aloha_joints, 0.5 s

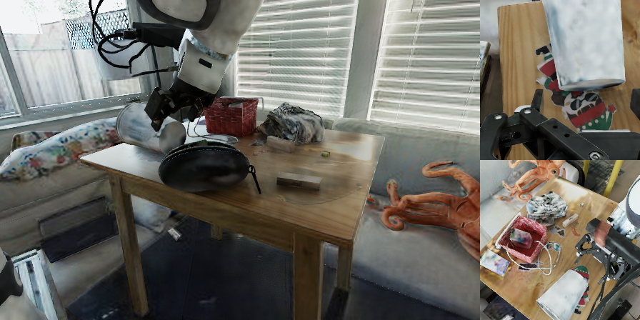R joints 3 -21 -13 -147 36 110 57, 376 77 82, -8 64 -77, 99 12 0, 88. Camera 97 -441 231, 62 68 -38, 73 -68 -2
[0.045, -0.365, -0.221, -2.565, 0.623, 1.925, 0.988, 1.00]

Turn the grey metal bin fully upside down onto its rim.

[0.077, -0.271, -0.168, -2.542, 0.675, 1.968, 0.926, 1.00]
